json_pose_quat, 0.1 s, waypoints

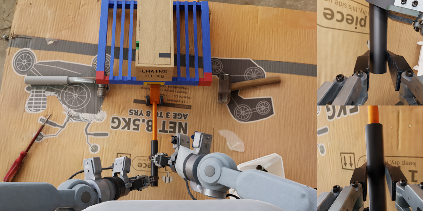R 240 24 49, 21 52 -83, -10 -83 -55, 24. L 177 27 62, 19 -63 -75, 9 -76 65, 22. Camera 107 12 1219, 25 0 -97, -1 -100 0
{"right": {"position": [0.240, 0.024, 0.049], "rotation": [0.281, -0.953, 0.077, -0.086], "gripper": 0.024}, "left": {"position": [0.177, 0.027, 0.062], "rotation": [0.342, 0.934, 0.074, 0.076], "gripper": 0.022}}

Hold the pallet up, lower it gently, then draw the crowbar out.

{"right": {"position": [0.231, 0.013, 0.036], "rotation": [0.268, -0.957, 0.077, -0.078], "gripper": 0.000}, "left": {"position": [0.177, 0.029, 0.060], "gripper": 0.044}}
